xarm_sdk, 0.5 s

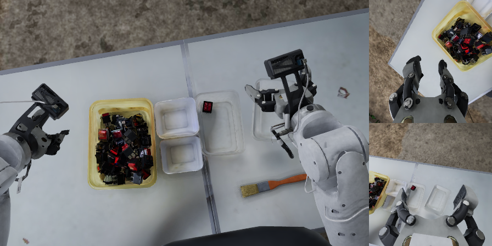R 457 -239 252, 82 13 -56, 17 -99 1, 120. L 448 257 193, 46 -31 -83, -76 -63 -18, 40. Camera 204 2 1078, 22 -4 -97, -18 -98 0
right.set_servo_cartesian([457.4, -239.4, 251.7, 179.2, -55.9, 10.2])
right.set_gripper_position(850)
left.set_servo_cartesian([448.3, 256.8, 193.4, -167.7, -31.4, -56.7])
left.set_gripper_position(281)

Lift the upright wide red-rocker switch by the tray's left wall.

left.set_servo_cartesian([444.4, 207.6, 156.4, -170.0, -18.3, -73.2])
left.set_gripper_position(274)
